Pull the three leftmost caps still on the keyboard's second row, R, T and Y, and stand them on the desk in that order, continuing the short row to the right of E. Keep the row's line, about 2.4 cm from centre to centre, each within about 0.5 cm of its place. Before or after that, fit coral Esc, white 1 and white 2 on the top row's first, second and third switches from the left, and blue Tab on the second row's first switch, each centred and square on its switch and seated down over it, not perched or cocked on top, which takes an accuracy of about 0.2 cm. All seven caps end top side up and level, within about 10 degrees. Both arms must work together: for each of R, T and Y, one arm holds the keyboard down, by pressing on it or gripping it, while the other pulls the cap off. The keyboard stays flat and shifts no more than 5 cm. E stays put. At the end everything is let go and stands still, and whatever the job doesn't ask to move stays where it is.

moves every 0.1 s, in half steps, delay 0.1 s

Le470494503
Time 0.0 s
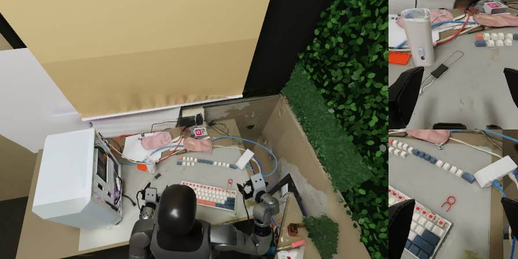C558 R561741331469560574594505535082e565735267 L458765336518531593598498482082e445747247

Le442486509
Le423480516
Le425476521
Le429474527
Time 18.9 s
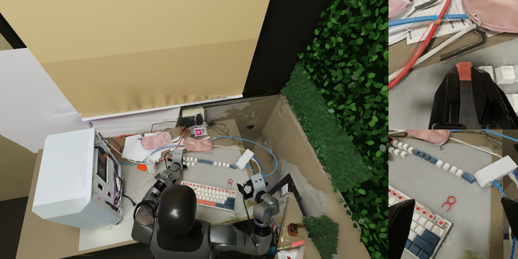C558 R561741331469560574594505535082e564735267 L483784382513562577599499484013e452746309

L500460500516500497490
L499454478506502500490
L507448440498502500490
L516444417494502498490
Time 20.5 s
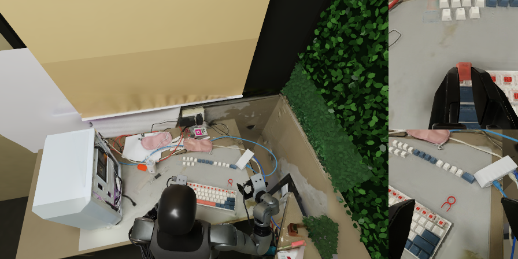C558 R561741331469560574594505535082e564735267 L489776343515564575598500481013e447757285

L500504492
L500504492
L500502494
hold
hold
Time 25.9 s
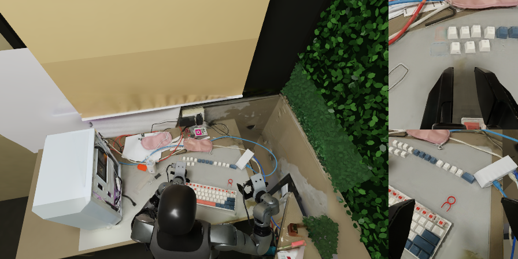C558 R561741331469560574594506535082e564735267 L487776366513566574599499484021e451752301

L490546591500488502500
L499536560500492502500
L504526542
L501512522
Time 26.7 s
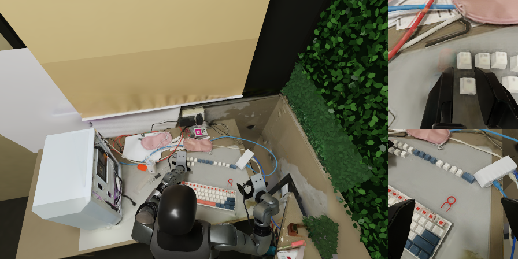C558 R561741331469560574594506535082e564735267 L487783376509567574599499489021e455748307

L500494506
L500496504
hold
hold
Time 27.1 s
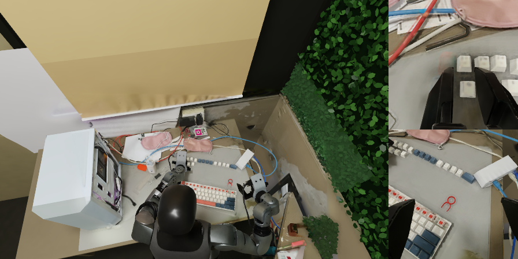C558 R561741331469560574594506535082e564735267 L487782377509566575599500489021e455747308

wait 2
L500502506
L501506514
L501510516
L503514514
L500516508
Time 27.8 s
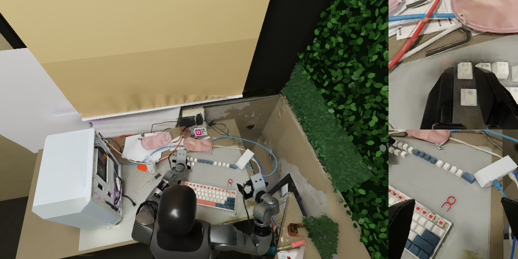C558 R561741331469560574594506535082e564735267 L488783379509566575599500489021e456746309

L500516504
L500512502
L500508500
hold
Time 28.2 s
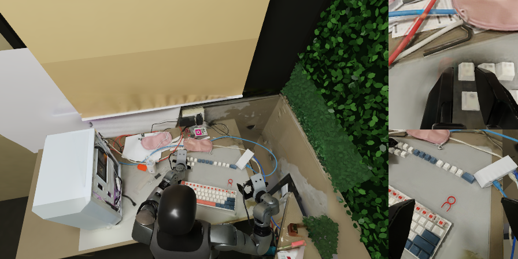C558 R561741331469560574594506535082e564735267 L487786380508566575599500489021e457746309

hold
hold
hold
L502502500500500500479
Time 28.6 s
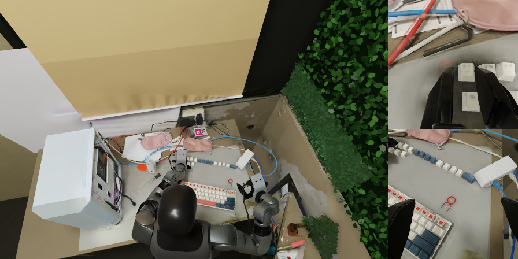C558 R561741331469560574594506535082e564735267 L487786380509566575599500489016e457746310

L500502500500500500479
L500502500500500500489
L500502498498500500489
L500502498498500500489
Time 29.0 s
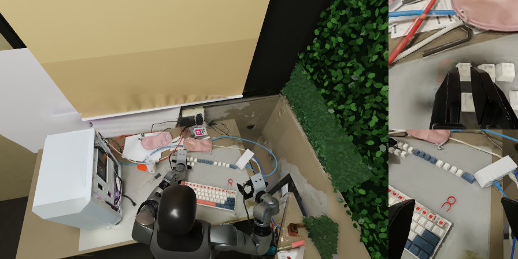C558 R561741331469560574594506535082e564735267 L488785380509565576599500489012e457746309

L500494506506500500490
L501484512512500499490
L503472520520500497490
L503466522524500497490
L504458502518500497490
L501452478508502500490
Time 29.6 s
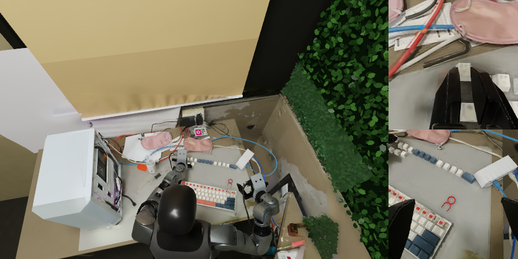C558 R561741331469560574594506535082e564735267 L488781382510557581599499488012e456747308

L507446444498504500490
L516442417494506498490
L529446395492508498490
L535454382492508498490
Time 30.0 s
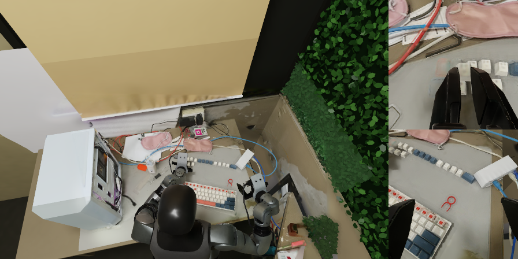C558 R561741331469560574594506535082e564735267 L491773367511560579599501486012e454751301

L532474378492508498490
L530490378492508498490
L515510397494508500490
L508520416494506500490
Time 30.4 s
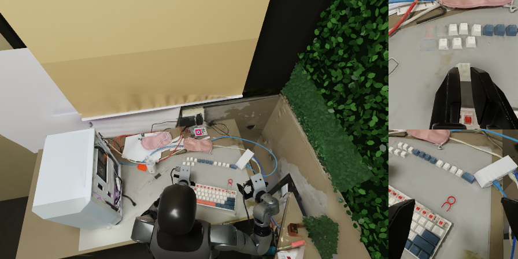C558 R561741331469560574594506535082e564735267 L494773347514565575598500482012e453756292

L499524444
L494522464500502500490
L497512482
L500506490
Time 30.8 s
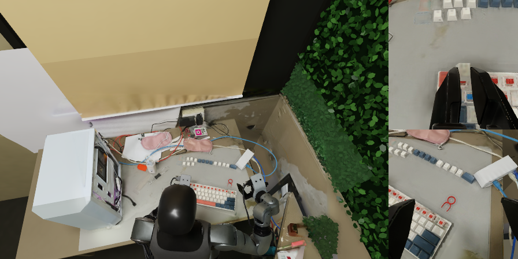C558 R561741331469560574594506535082e564735267 L493776342513565574598502481012e451757286

L504500496
L502502496
L500502496
L500502496
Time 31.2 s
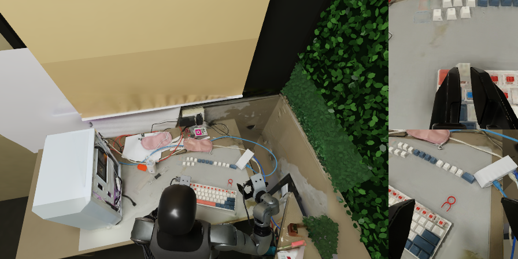C558 R561741331469560574594506535082e564735267 L493776342514565575598501481012e451757286

L500502496
hold
hold
hold
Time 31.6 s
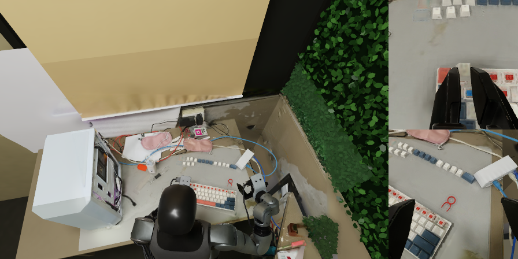C558 R561741331469560574594506535082e564735267 L493776341514565574598500481012e450757285

hold
L498502500
L496504500
L496508500
L498508500
L500510498
L500512498
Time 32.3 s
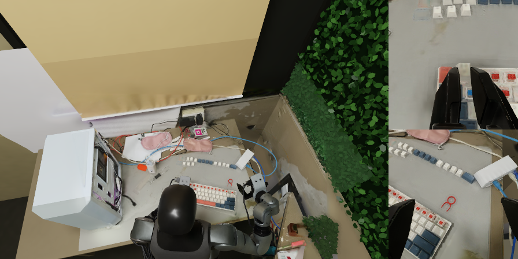C558 R561741331469560574594506535082e564735267 L493777341515565575598500481012e450757285

L498510498
L498508500
L498506500
L498506500
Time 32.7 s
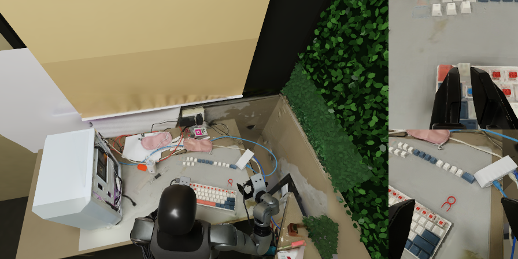C558 R561741331469560574594506535082e564735267 L493778341515565575598500481012e449757284

L498504500
L498504500
hold
hold
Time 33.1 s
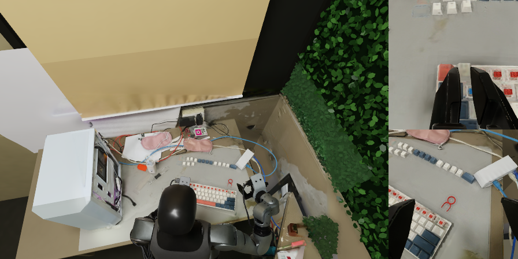C558 R561741331469560574594506535082e564735267 L493778341514565574598500481012e449757284

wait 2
L500498500498500500514
hold
L502496498
L502492500500500498491
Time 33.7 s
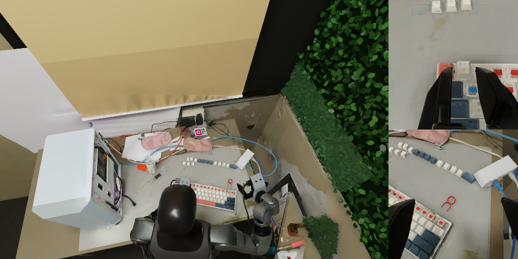C558 R561741331469560574594506535082e564735267 L493779341514566574598501480022e450757285

L502486502502500498490
L502480502502500498494
L502474502
L502470500
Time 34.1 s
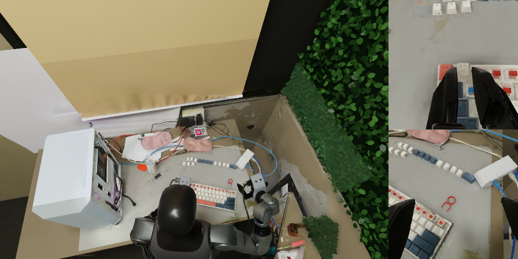C558 R561741331469560574594506535082e564735267 L493776341514565574598501480015e451757286

L503472520
L504476538500498498500
L496490576498494498506
L487502599496492500506
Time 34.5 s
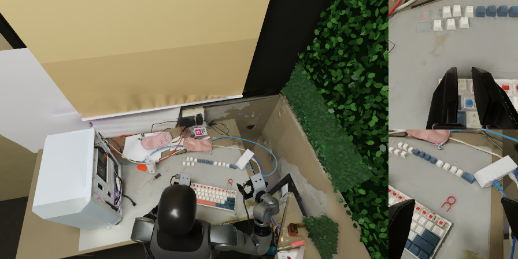C558 R561741331469560574594506535082e564735267 L493772350514564575598501482018e453755293

L481524619496492500500
L478542623496490500500
L483550609498490500500
L490548593498490500500
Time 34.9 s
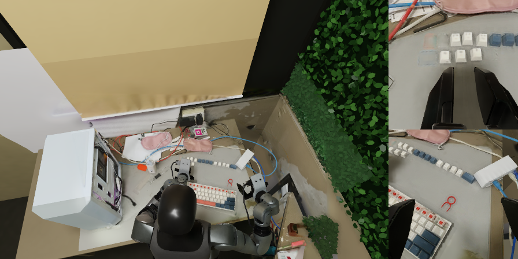C558 R561741331469560574594506535082e564735267 L492777367512566574599500484020e455751302

L497536564500492500500
L506524542
L503510522
L501500514
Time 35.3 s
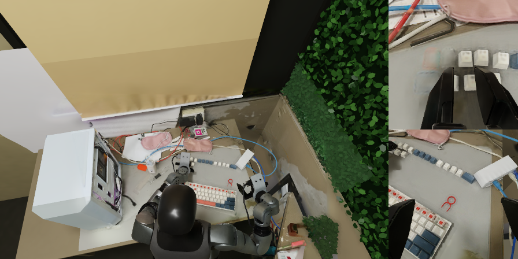C558 R561741331469560574594506535082e564735267 L492783375510567574599500487020e458748307

L500492510
L502488508
L502488508
L502488508
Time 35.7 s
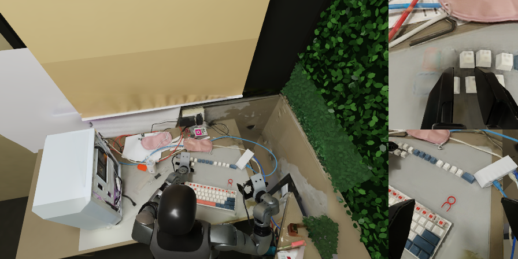C558 R561741331469560574594506535082e564735267 L492783375510567574599500487020e458748308

L502490506
L502494504
hold
hold
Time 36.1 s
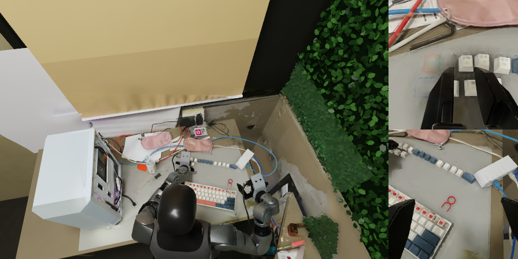C558 R561741331469560574594506535082e564735267 L492782376510566575599500487020e458747308

hold
Le481486517
Le464468534
L502506494e460458540
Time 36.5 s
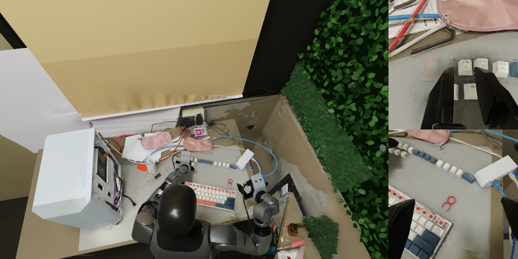C558 R561741331469560574594506535082e564735267 L493780377510564576599500487020e456745310

L505516488494500498500
L496514490494498500500
L484502505498494502500
L478496511502492504500
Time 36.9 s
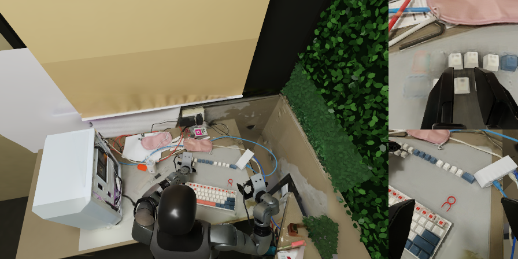C558 R561741331469560574594506535082e564735267 L494783375512566574599499485020e454742313

L482496511502494502500
L490498506
L496498502
L496498502
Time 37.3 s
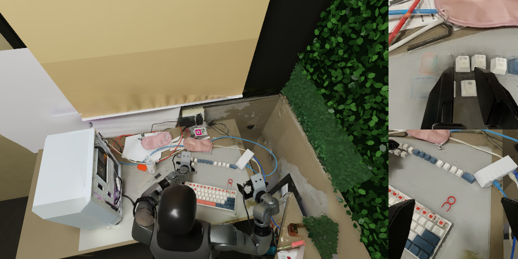C558 R561741331469560574594506535082e564735267 L493782376510566574599499487020e453742313

hold
hold
hold
L500502508
L501506514
